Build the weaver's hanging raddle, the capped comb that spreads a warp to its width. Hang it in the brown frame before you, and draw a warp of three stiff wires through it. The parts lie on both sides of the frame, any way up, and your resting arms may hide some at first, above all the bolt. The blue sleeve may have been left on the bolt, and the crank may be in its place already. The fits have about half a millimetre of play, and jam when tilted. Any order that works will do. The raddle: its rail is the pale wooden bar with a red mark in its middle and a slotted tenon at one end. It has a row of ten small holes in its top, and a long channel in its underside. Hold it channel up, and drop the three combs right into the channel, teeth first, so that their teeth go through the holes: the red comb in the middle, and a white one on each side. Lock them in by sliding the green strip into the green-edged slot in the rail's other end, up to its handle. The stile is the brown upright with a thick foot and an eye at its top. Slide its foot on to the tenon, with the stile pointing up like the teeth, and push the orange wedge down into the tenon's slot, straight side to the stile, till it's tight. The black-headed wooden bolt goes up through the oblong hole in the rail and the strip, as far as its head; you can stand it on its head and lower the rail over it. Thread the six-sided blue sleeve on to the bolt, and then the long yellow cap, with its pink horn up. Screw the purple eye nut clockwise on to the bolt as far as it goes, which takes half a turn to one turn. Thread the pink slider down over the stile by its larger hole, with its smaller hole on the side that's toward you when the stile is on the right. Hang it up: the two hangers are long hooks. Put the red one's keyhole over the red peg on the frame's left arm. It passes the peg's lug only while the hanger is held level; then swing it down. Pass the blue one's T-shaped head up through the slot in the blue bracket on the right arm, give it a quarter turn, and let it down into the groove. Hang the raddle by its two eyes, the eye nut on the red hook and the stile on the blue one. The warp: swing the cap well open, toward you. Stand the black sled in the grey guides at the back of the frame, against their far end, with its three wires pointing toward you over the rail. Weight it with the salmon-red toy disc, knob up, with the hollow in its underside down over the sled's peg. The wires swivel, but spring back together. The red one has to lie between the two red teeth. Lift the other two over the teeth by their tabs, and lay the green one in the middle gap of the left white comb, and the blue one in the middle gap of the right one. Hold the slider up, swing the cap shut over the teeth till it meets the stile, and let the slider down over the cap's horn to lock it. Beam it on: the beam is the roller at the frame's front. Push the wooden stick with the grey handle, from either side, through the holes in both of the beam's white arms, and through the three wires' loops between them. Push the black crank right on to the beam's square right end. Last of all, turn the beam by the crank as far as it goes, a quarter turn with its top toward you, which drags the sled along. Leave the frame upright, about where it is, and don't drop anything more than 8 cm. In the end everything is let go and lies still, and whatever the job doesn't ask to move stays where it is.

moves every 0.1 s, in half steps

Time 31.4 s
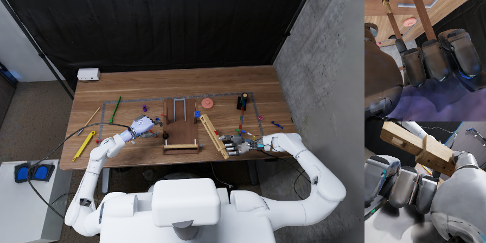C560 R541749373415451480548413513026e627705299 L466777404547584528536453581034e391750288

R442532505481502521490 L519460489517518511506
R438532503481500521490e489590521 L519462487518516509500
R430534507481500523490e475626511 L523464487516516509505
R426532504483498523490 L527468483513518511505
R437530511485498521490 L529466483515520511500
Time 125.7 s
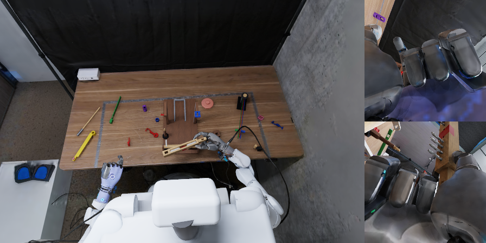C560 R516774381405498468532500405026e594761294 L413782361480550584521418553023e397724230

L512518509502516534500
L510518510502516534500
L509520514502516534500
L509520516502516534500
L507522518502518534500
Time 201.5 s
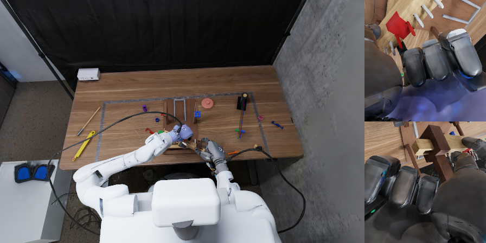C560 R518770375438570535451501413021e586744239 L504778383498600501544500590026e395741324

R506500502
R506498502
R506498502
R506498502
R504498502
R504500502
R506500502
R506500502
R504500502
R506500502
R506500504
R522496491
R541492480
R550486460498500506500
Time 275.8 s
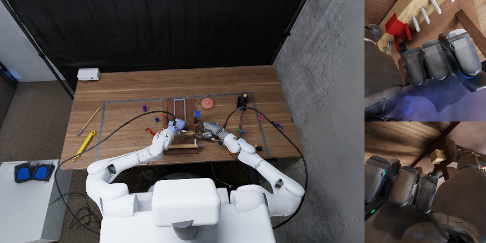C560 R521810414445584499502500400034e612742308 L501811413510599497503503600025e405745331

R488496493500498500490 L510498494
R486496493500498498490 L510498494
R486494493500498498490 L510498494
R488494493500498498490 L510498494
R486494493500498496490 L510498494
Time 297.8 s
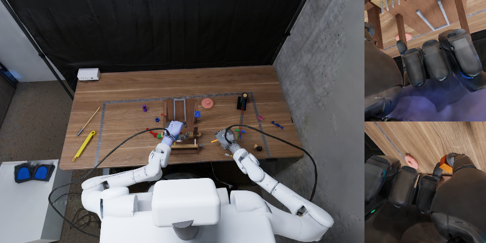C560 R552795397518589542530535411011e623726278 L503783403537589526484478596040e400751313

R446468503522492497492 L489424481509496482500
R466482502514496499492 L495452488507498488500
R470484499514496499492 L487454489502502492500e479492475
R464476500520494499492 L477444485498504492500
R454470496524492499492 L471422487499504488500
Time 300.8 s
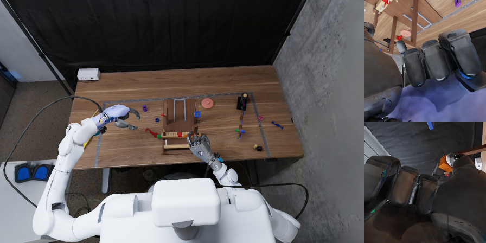C560 R511767391490512599551586495011e604752276 L440740393547588494511500599040e375726281

R484498499512492499492 L447504509504500504500
R476492499518488499492 L438506507506502506500
R472494501522486499492 L423508510506500506500
R484496501514492499492 L450504508
R484500501512492499492 L449506510508498502500
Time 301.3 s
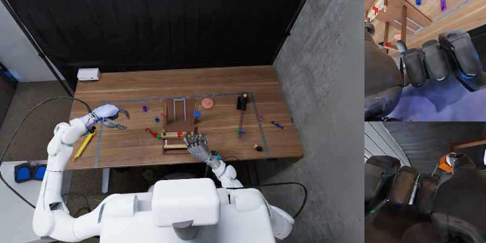C560 R507765391481499598552585511011e600756281 L427742395544590497513497599040e376726281

R476496499518486499492 L437512509512500505500
R472496503520484497492 L425516512512498505500
R484498505512492499492 L451506510506498504500
R496500504 L451510510508498502500
Re511492519 L439516509514498505500
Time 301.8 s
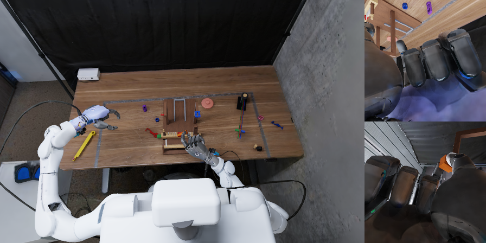C560 R503764392474489596551583524011e597758286 L413746397541591505513489599040e376728280

Re515490521 L431522511514496505500
R496504498 L454510508508498502500
R496504496 L464506508508498502500
L466512508510498504500
L468512506508498502500
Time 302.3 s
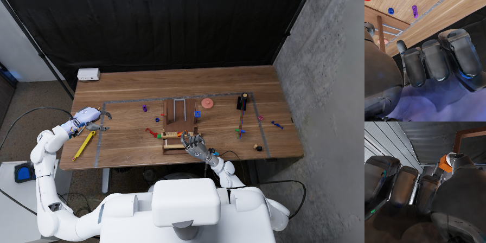C560 R502764391474489596550583524011e599757288 L402750399538592513511481598040e378731281

Re509492512 L474508507506500500500
Re511492515 L478508505506500502500
L482508503
L486504503504498500500
L486502505
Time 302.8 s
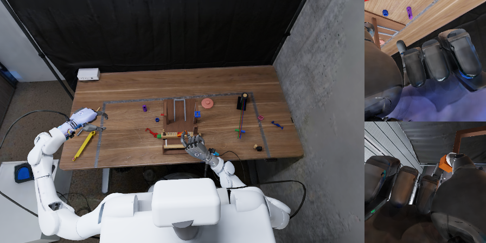C560 R502764391474489596551583524011e600757290 L397752399537591517510478597040e378732282

L486504503504500502500
L486502503
Re509494512 L492502502
Re509494512 L496500502
hold
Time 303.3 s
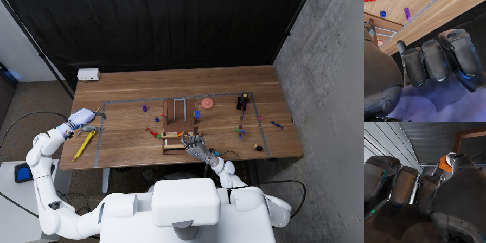C560 R503764391474489596551583524011e601756292 L395753400537591518510476597040e378732283

hold
hold
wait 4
L528490497500500492500
L556480497497502484500
L566476493495504482500
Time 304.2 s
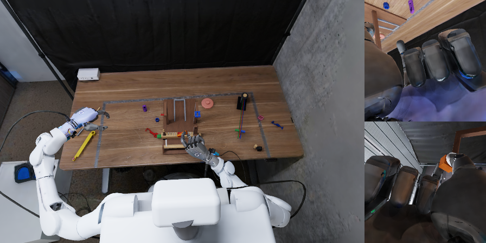C560 R502764391474489596551583524011e601756292 L400750400542589518509476597040e379733282

L568482493495504484500
L572486492495502482500
L572488492495502482500
L572490492495500480494
L575494490495500480494
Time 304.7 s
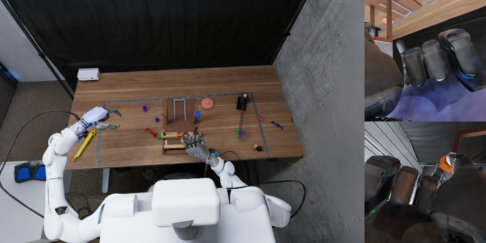C560 R502764391474489596551583524011e601756292 L417745399556582514507479597040e381736278

L575496488495500480500
L575498488495498480500
L577502488495496478500
L577506486495498480500
L575510486495498480500
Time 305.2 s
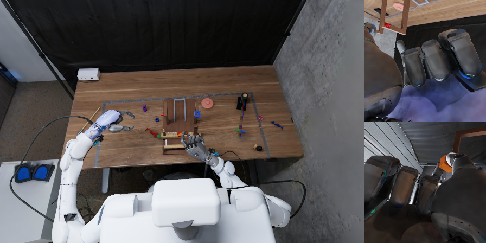C560 R502764391474489596551583524011e601756292 L436745397571570513500482598037e387743272

L575512486497496478500
L573516486495496478500
L573520486495496478494
L573524486497494478494
L573526484497494478500
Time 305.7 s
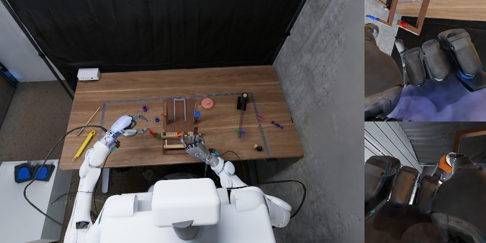C560 R502764391474489596551583524011e601756292 L453750394582555516491485598031e396751265

L573528484497496476500
L571530483499496476500
L569534483499494476500
L567538485499494476500
L565540487499496476500
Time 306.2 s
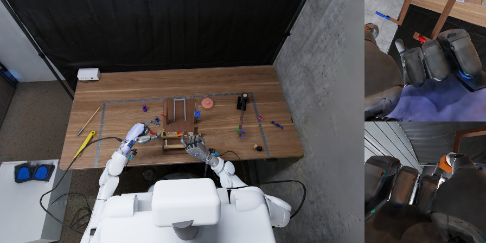C560 R502764391474489596551583524011e601756292 L468756392589540521483486598031e408757259

L559540487499496476500
L537528490499498484500
L528524491499498488500
L526522497501498488500
L528524495499498488500
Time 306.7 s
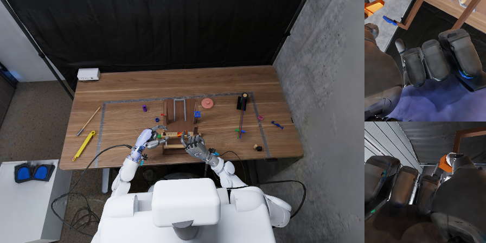C560 R502764391474489596551583524011e601756292 L479764389594526523479489597031e417761258

L522518497500498492500
L518512497500498492500
L514512499500498494500
L512510499500500494500
L512508499500500494500
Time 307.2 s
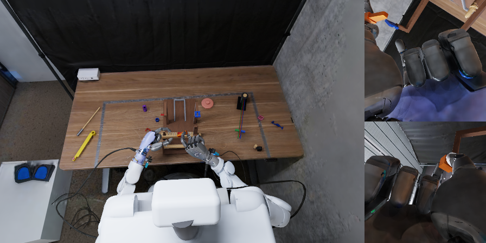C560 R502764391474489596551583524011e601756292 L483767389595520524477489597031e420763258

L512510499500498494500
L510508498
L506504498
hold
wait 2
L516502505
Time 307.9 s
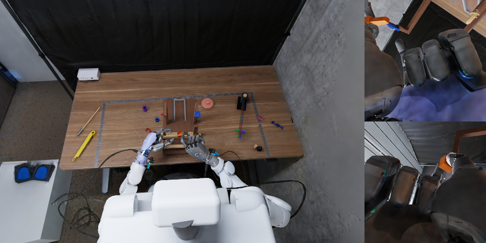C560 R502764391474489596551583524011e601756292 L485768389595518525477489597031e422763259

L532506510
L526506507498500498500
L520504507
L520506507
L522504507
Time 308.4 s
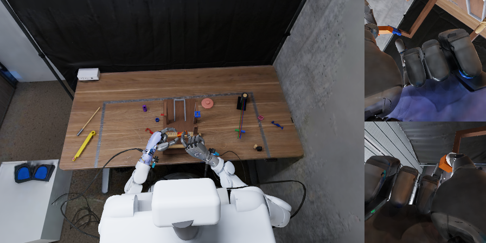C560 R502764391474489596551583524011e601756292 L491769390595518525476490597031e425765260

L516504505
L512504505
L512504505
L514504507
L510500504500500498487
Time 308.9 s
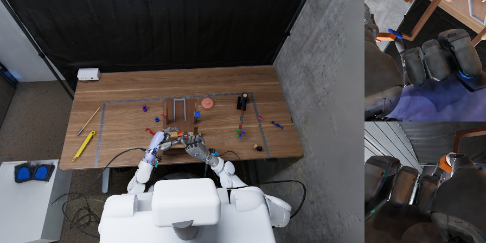C560 R502764391474489596551583524011e601756292 L494770391595518525477490597027e427765262

L506496504500500498487
L502496502
hold
hold
hold
L500498502498500500482
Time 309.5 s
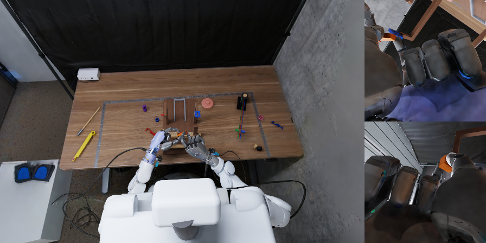C560 R502764391474489596551583524011e601756292 L495770391595517525476490597017e428766262

L500498502498500500482
L496500502500500500493
L496502502500498500493
L496502502500498500493
L496500502
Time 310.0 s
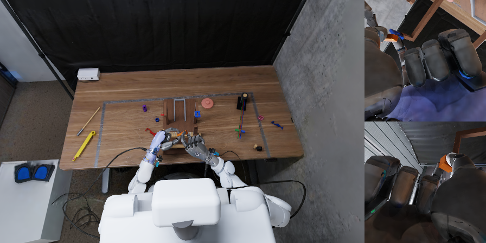C560 R503764391474489596551583524011e601756292 L495769391595517525477490597009e428766262

L496500502
L496502502
L496502502
L496500502
hold
L496502502
L498502502
hold
L496500502
L496500502
L496502502
L496502502
R500500500500500500514
R500500500500500500508
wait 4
R504498502500500500510
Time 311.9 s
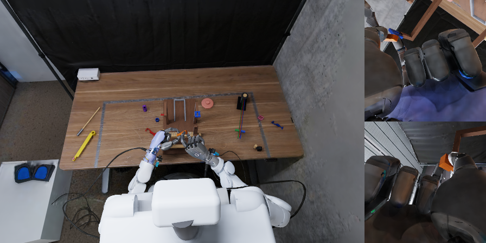C560 R502764391474489596551583524018e601756292 L495769391595517525476490597009e428766262

R508498500500500500510
R506498500500500500505
R502496500
R500496500
hold
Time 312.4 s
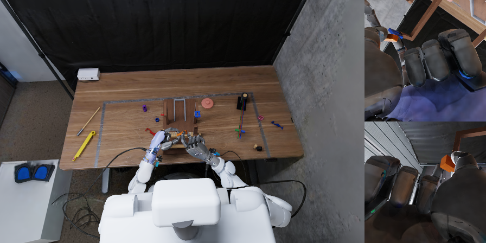C560 R503764391473489596551583524024e602755291 L495769391595517525476490597009e428766262

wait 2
R507502480
R512506459
R520500459490506498500
R527490471482512495500
R533476490476516493500
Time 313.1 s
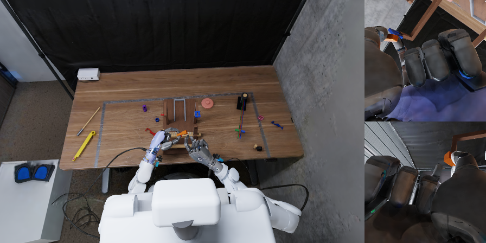C560 R508764385478496598554583516024e608750286 L495769391595517525476491597009e428766262

R532472504470520493500
R532464510470522495500
R528464509472520497500
R527468511470520499500 L502496504510500510493
R529470513470522501500 L502494506521498519493
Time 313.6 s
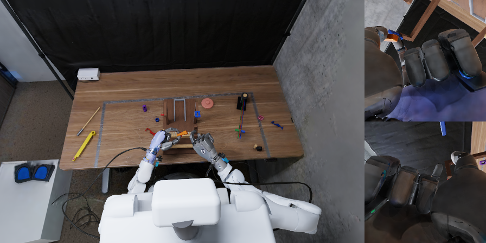C560 R518758389501527596558578478024e620733284 L495769392594521526476485596009e427766262

R527470513470522503500 L500490508525498523493
R527472513470522503500 L500492506523498525493
R525470515472522505500 L500492504525498525493
R525470515472520507500e504490496 L500488502525500523493
R527474517470520509500e500498490 L498490502525500525493
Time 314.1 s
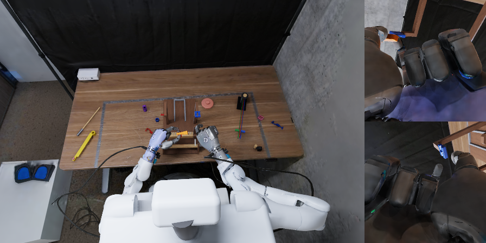C560 R525754392517551584549570448024e624725287 L495769393588534533480463591009e424766266

R531472520471520511500 L498490502525500525493
R529470521473520513500 L500486500525502523493
R529472521471518513500e492520506 L500488500525502525493
R531472524471516515500e490526502 L500490498525500525493
R537470526473516517500 L500488496525502523493
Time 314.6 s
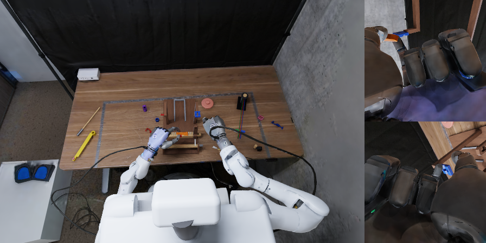C560 R534751397523576561531554422024e623727288 L495768393579545542492441580009e420765268

R539472528475516519500 L500490496525502523493
R539474528475514519500 L498490498527502523493
R543480528475512521500 L500490498515502513493
R549480530475512523500 L500492500
R555484531475510525500 L502496498
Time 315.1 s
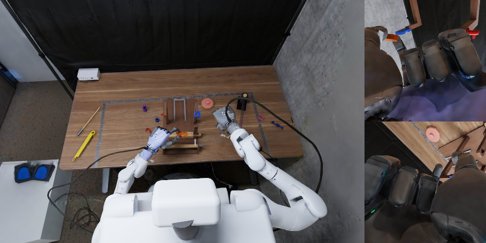C560 R544748402511594534512532406024e622730292 L494767392573549548502429570009e417764269

R558484533477508527500
R566490533479504529500
R572492534478502531500
R579498532482498531500
R581500530488494531500
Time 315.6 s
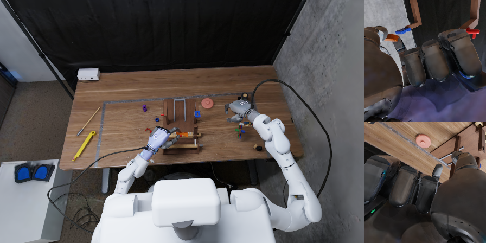C560 R557747408488598516507517402024e620734291 L495767392573549548502429570009e417764269

R563502523493496522500
R565506521499492518500
R567508517503486518500
R577514520501488520500
R551508515501494514500
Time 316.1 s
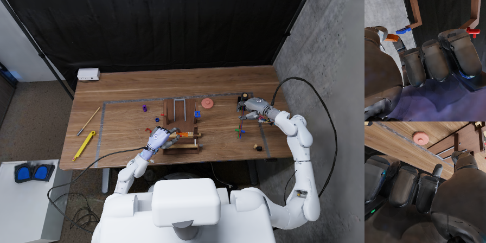C560 R574749412468594511515517403024e619735293 L495767392573549548502429570009e417764269

R542508510504494506500
R534508506506490504500
R538508508506492504500
R530508507504494504500
R524506507504496504500
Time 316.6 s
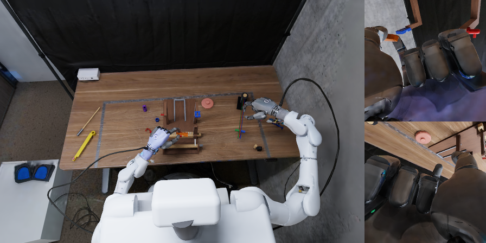C560 R582751413464592513521522405024e619734298 L495767392573549548502429570009e417764269

R518504505504496504500
R516504503
R516504505502496502500
R514504505504496502500
R516504505504496502500
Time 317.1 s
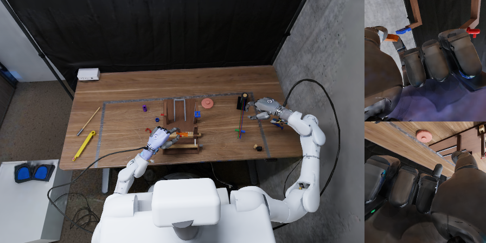C560 R586752414462591514525525406024e619733301 L495767392573549548502429570009e417764269

R510502502
R504500502
hold
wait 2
R498506498491496516500
R496514494483492529500
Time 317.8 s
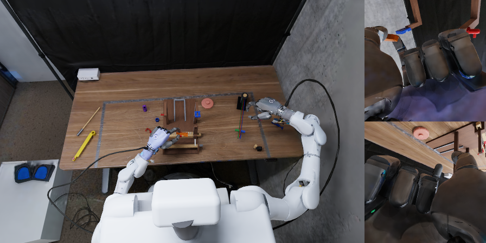C560 R587752413455588510525524406024e619732304 L495767392573549548502429570009e417764269

R498526494478494533500
R496526494478494533500
R490524494478496533500
R486524495476498531500
R480522493474500531500
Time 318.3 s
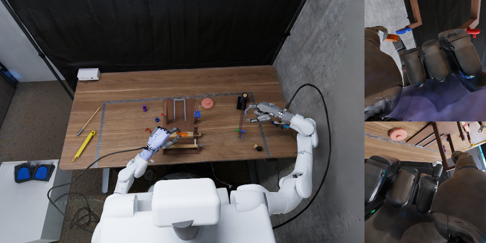C560 R584757411431572492524513404024e616734313 L495767392573549548502429570009e417764269

R476518493476500533500
R471520489476502533500e496508494
R467522488474504531500e503504480
R461528482473504529500
R453526480472506531500
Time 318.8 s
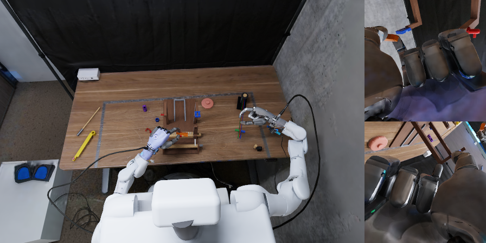C560 R577761409413546483518498402024e615738309 L495767392573549548502429570009e417764269

R451520482475510529500
R447516479477512529500
R443514477477512529500
R439514477477514529500
R435512477477516527505
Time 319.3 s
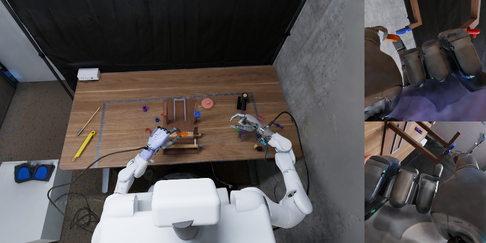C560 R564764405403519488508480402025e615741294 L495767392573549548502429570009e417764269

R431510475477518527505e503496432
R427508472479518527500
R423510470479518525500
R421510470479518525500
R421508470479518525500
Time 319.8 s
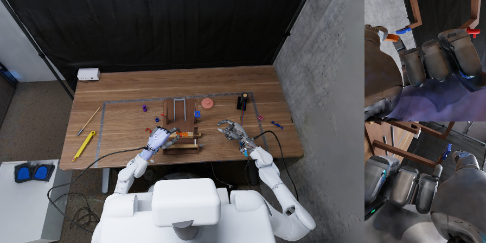C560 R547766401400496505497463407028e613742278 L495767392573549548502429570009e417764269

R449504479487512517500
R449504477487512517500
R441506481485518521500
R443508475487510517500
R445506475487510515500
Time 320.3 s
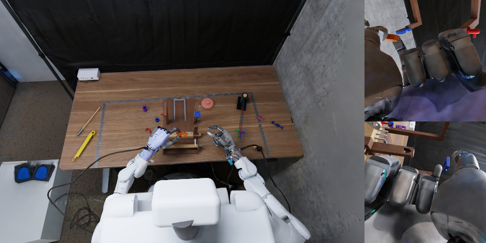C560 R534768396403482519492452413028e608746269 L495767392573549548502429570009e417764269

R441504479483516519500
R443506475485510517500
R449504475487508517500
R453504480487512517500
R447508475485508517500
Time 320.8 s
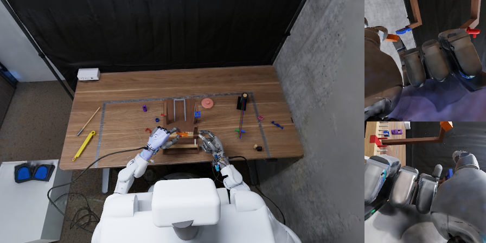C560 R521769391410471532491440421028e600750262 L495767392573549548502429570009e417764269

R467504484489504512500
R477502487492504510500
R479502489490504510500
R477504487490502510500
R483502489494502508500
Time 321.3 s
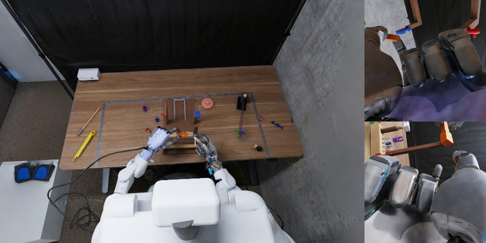C560 R516770388413467537494433426028e596752259 L495767392573549548502429570009e417764269

R484502491494502506500
R486502491494500506500
R486500491494500506500
R486504491494502506500
R488502493496502504500
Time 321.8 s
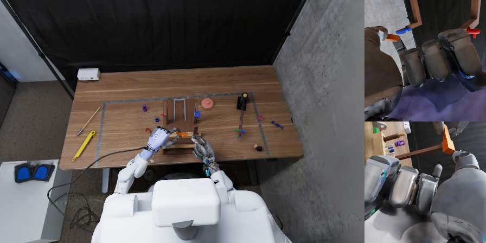C560 R513771386415465539496429429028e594752257 L495767392573549548502429570009e417764269

R494500498
hold
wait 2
R486494507
R473490513
R478488509500500502500
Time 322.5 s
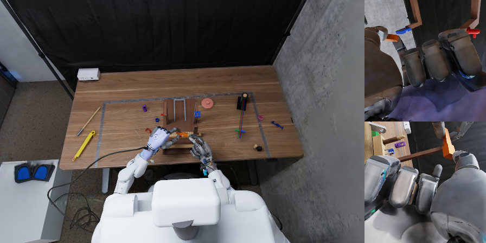C560 R509770387415465540496429430028e592754258 L495767392573549548502429570008e417764269

R482490507
R480492507
R480488509
R484490507500502502500
R486492505
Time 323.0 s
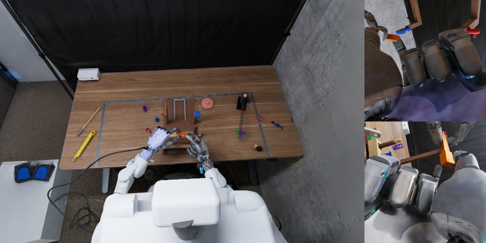C560 R505768389416465541496428430028e590756259 L495767392573549548502429570008e417764269

R486494505
R488494505
R494494506500500500490
R498494506500500500490
R500496506
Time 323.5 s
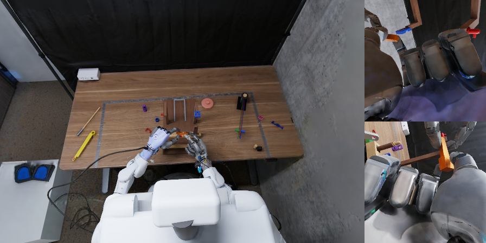C560 R503767390416465541496428431019e588757260 L495767392573549548502429570008e417764269

R502498502
hold
hold
R502500502500500500481
R502500502500500500481
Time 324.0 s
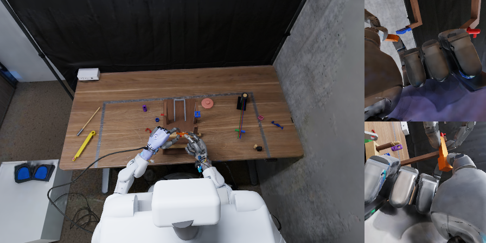C560 R503767391416464541497428431011e588758260 L495767392573549548502429570008e417764270

R500500500500500500491
R500500500500500500491
R500500500500500500491
R500500500
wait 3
L500500502500500500514
L500500502500500500508
R500500500
hold
